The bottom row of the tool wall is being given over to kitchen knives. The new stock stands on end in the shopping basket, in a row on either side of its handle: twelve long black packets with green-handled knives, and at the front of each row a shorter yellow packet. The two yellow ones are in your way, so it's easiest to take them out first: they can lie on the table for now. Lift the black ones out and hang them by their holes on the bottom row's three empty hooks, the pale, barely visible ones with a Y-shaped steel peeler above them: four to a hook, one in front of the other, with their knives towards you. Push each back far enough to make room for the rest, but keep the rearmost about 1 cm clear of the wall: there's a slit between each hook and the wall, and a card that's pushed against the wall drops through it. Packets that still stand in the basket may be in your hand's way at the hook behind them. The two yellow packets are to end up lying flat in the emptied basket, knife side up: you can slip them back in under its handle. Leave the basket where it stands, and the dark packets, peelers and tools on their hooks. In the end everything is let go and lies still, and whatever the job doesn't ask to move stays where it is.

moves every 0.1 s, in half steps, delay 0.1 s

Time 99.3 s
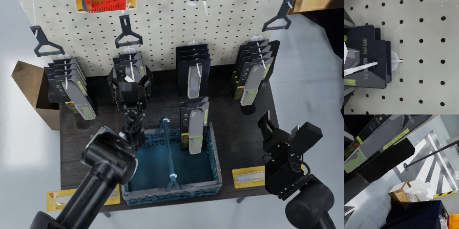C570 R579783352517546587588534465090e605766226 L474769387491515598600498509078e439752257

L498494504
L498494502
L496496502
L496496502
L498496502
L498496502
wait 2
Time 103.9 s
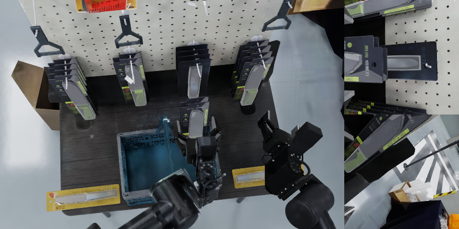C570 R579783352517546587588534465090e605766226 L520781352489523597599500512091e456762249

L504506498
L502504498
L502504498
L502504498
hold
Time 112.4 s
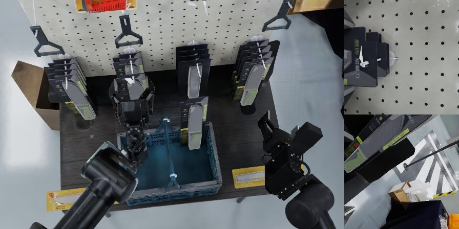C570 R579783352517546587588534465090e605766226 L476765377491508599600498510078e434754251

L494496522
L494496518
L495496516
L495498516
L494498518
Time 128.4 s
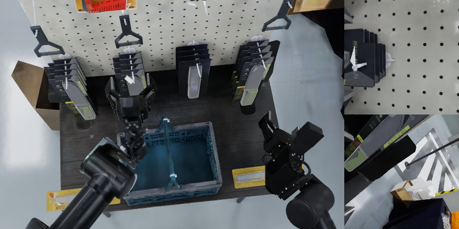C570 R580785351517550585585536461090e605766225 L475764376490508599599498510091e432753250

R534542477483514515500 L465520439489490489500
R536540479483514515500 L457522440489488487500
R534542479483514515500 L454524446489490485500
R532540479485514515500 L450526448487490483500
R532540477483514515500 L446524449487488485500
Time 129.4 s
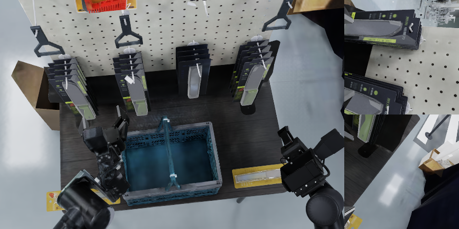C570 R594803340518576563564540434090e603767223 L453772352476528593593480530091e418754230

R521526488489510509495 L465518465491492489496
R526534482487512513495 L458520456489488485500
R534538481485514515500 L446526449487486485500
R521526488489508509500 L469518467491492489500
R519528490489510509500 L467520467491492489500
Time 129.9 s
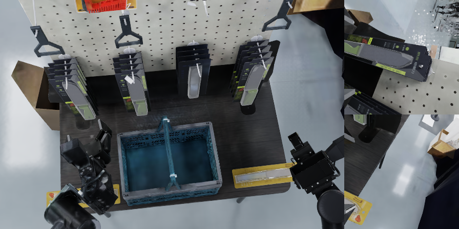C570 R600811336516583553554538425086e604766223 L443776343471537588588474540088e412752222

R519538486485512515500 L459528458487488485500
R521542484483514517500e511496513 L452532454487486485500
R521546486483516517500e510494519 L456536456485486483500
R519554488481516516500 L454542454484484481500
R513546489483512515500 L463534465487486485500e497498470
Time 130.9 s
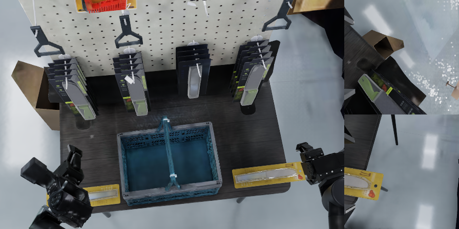C570 R606836330497598521522521405086e603765235 L423793325467565568564463567088e408749209

R504546496485514515500e509488535 L470542473485484483500
R510544497485512513500 L470542471485486485500
R503558494480516518500 L467550467484482479500
R504544496485512513500 L472542474487486483500
R500514502494504505500 L472540474487484485500
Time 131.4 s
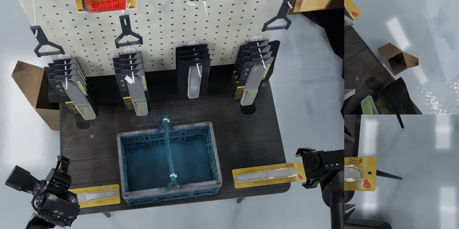C570 R608848328487599508510509401086e603763244 L416803319468576556550463578088e408749207

R498502504 L471552469484482479500
L476542476487486483500
L478544478485486483500
L480558474482480476500
L483540483487486485500
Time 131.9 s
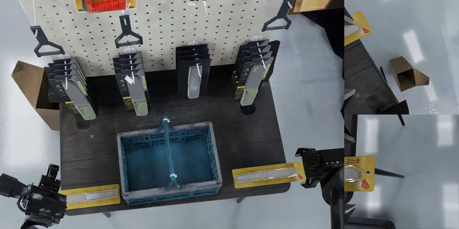C570 R607848328487599508509509401086e603762246 L410815313475588541532467589088e410751207

L489542487489486485500
L489558485484480477500
L489572483478476472500
Re510496497 L493570491480476474500
Re510496497 L497564494484480477500e531524537
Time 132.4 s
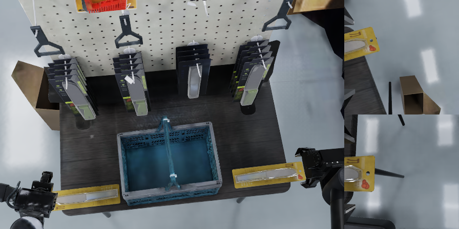C570 R607848329486599508509509401086e603762246 L406829309486596525511476597088e414754212

L503558492486484479500
L500544496488484481500
L500524500493490489500
L502518500495492492500
L506524497495494490500
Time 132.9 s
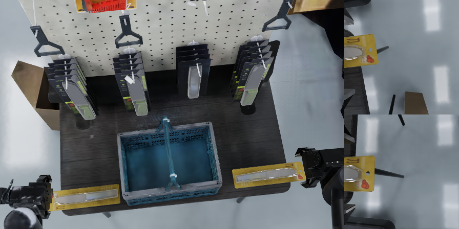C570 R607848328487599507510509401086e604762246 L405839308495599515498485599088e418757219

L504524496493494489500
L504518498495494492500
L504516500497494492500
L506516499497496492500
L506516499497496494500
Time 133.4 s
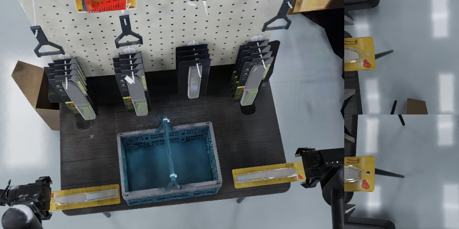C570 R607848329487599508510509401086e604762246 L405844307501599510493490599088e420758223

L506514499497494494500
L506510499497496494500
L506504501
L506500503
L506502501
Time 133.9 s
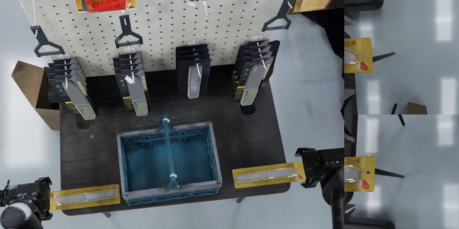C570 R607848329487599508510509401086e604762246 L405846307503600509490491599088e420758225

L506502499
L508502499
L506500501
hold
hold
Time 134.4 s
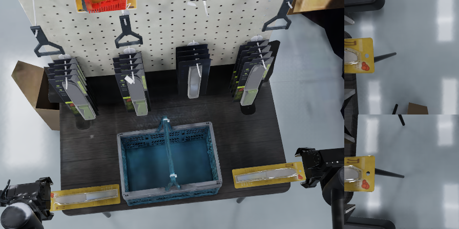C570 R607848329487599508510509401086e604761247 L406846307504600509490492599088e421758226

hold
R500516500 L502516500
R500530502 L504532500
R498544500 L504546500
R496548502500498500500 L500550504
R494538499 L498538504
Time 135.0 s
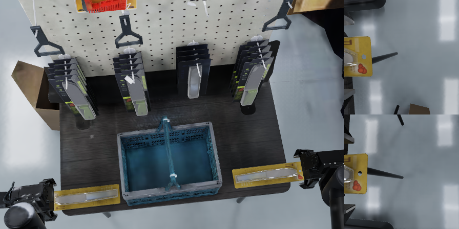C570 R607856329487599509510510401086e603760250 L407854307505599509490491599088e423758229

R494524501 L496522504
R496510502500498500469 L496508504500500502468
R496502502500498500469 L494502499500500502468
R498502500500500500477 L496500500500500502477
R498502500500500500492 L494500499500500502492
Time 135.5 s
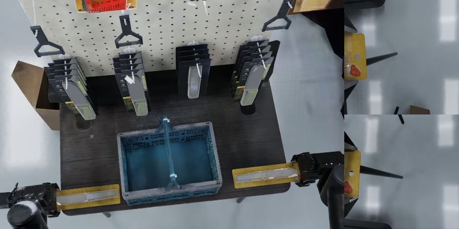C570 R607859329487599508510510401064e602759254 L407857308505599509489492599064e424758232

R498502500498500500491 L494502499500500502492
R498500500498500500491 L494502499500500502492
R498478500 L496478502
R498456500502500500490 L496454504502500502490
R499422508510500501490 L494420518510500501490
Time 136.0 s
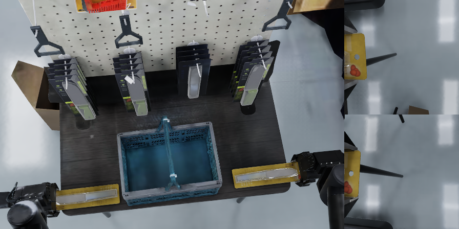C570 R606852329487599509511510401064e603761249 L406851309503599510490491599064e422758228

R503400510514500501490 L494400524514500499490
R507390515516500501490 L494390528516500499490
R507388513516500501490 L494388528516498501490
R505388512514500501490 L496388528514498501490e486494475
R505386512514500501490 L497388530514500499490
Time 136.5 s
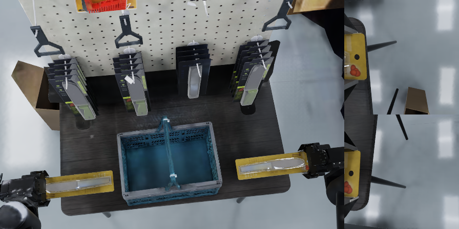C570 R606828332485597519511521403064e607763238 L405826315502598520489480597064e417756220

R505386516516500501490 L493386532516500499490
R507386517516500501490e536486481 L493386532516498499490
R505432510510500501490e533486489 L496432520510500501490
R506478503 L501476508e488490499
R496502496 L504498500
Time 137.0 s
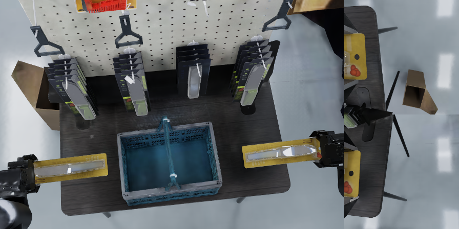C570 R607808335484595528511530405064e611762234 L403806320500596529489471595064e414755218

L504500500
L506500501
L504500500
hold
hold
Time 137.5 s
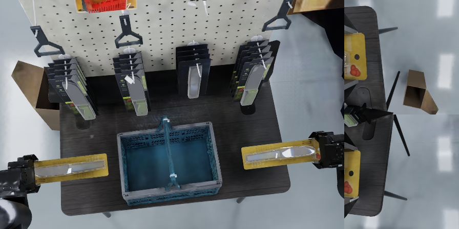C570 R607808335484595528511530405064e611762234 L404806320501596529489471595064e414754218

hold
hold
R478500500
R456500500
R432502500
R426500502e496502500 Le484486499
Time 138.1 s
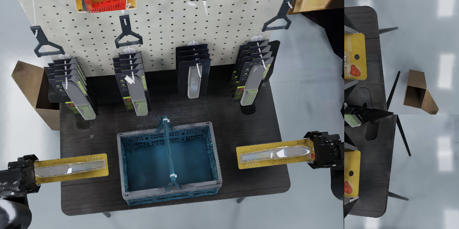C570 R600808334485595528510530405064e608763234 L404806320501596529489471595064e413753218

R422500501e502500502 Le480482498
R452500498
R446502497
R438500501
R418500501e489502513
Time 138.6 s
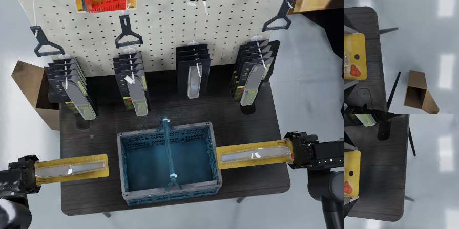C570 R582808334484595528510530405064e605764235 L404806320501596529489471595064e411751218

R448498502e509494513 Le480480498
R450498500 Le478478498
R438500501
R418500499
R448498500e497498516
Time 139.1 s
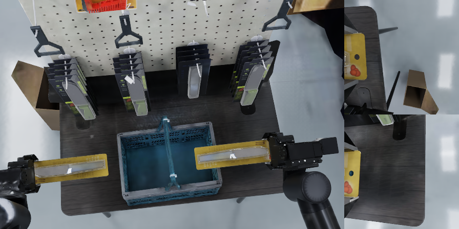C570 R569808334485595528510530405064e601766237 L404806320501596529489471595064e409749218

R448498500e502494518
R442498499 Le484482501
R418500495 Le482482500
R446500495
R448500496e496496522
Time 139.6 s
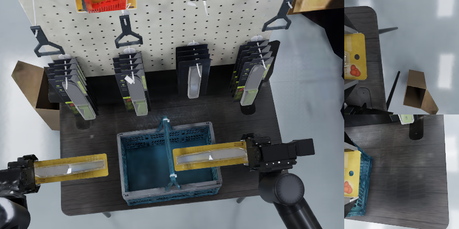C570 R553808333484595528510530405064e596766241 L404806320501596529489471595064e407748218

R440502495e494494528
R424500492
R448500496
R448502494 Le486484501
R440504495e479494530 Le486484501
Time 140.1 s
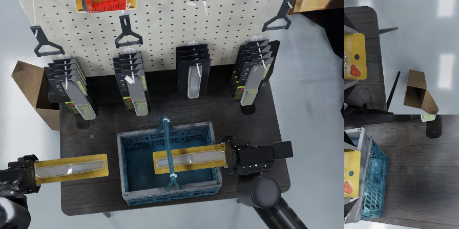C570 R541808332484595528510530405064e591766245 L404806320502596530489471595064e407747218

R421506489e475492538
R454502498500498496490
R460518499499498494490
R454536496497500492490
R457532492496500496490e479490530
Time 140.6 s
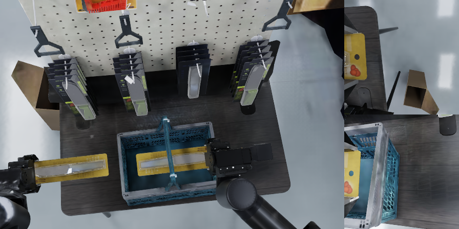C570 R527812330487596526511528405064e585765250 L404806320501596529489471595064e405745218

R476544498495502494490e491486533
R497558506495502488490 Le490488501
R492566499491500487490 Le490488501
R494568497493500489490
R498572502495502492490e478490520
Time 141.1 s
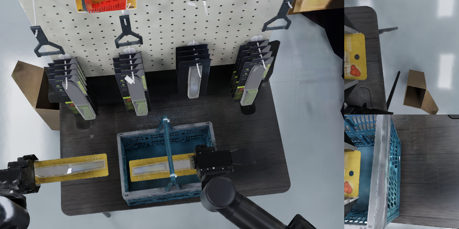C570 R523826330494598521511522403064e579764255 L404806320501596529489471595064e404744218

R502576498493502491490e480488522
R506544504497500492490
R502546502
R500562502
R502562496
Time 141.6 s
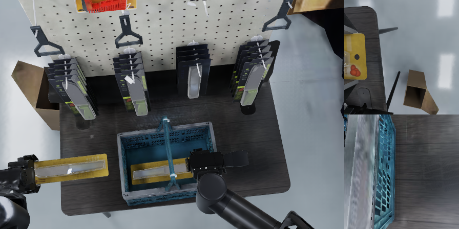C570 R523841330497598519511519402064e574762258 L404806320501596529489471595064e404744218

R502546496
R502534500e493492513
R502518500500500500514e499492514 Le492490501
R505502506502498496509 Le492490501
R504500502500500498507
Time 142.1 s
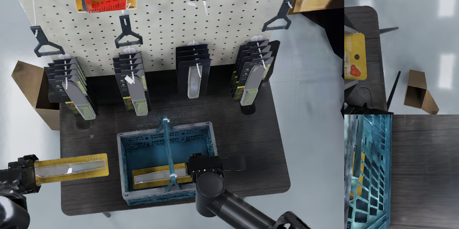C570 R523849329498598518511518402073e571762259 L404806320501596529489471595064e404743219

hold
hold
hold
R502474502 L521500510
R502446504 L542500522
R499428510 L561498533
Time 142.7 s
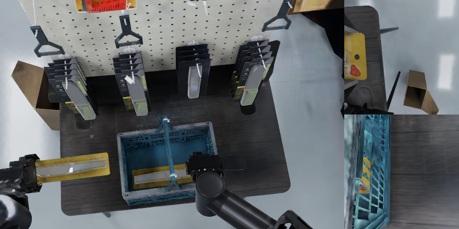C570 R524842329498599517511517402073e574761259 L409807322501596529489471595064e406745221

R497426510504498502500 L563498536
R497426508506498504500 L569496538
R500450504 L548498526
R501450506504498502500e530484523 L548498526
R501438506504498504500e538480527 L554498529
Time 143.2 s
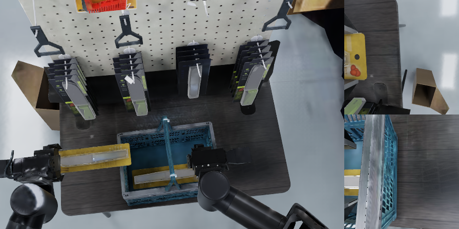C570 R524829330496598518511519402073e580760261 L421806329501596529489471595064e411749228

R503424512506498504500 L569500534
R499450506 L546498524e515502531
R511458507506498504500 L546498520e512500527
R524452506505498506500 L557498519
R532446507505498506500e557478511 L575500520
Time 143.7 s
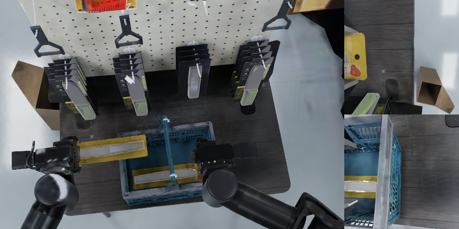C570 R526814332491597522511523403073e589756265 L436806335501596529489471595064e417752236

R520464504504498504500e543478516 L549500514
R533470509508498505500 L549500512
R545472508507498507500 L555500511
R563472509507500507500 L577502511e529504531
R542480504503498506500 L551500508e514496525
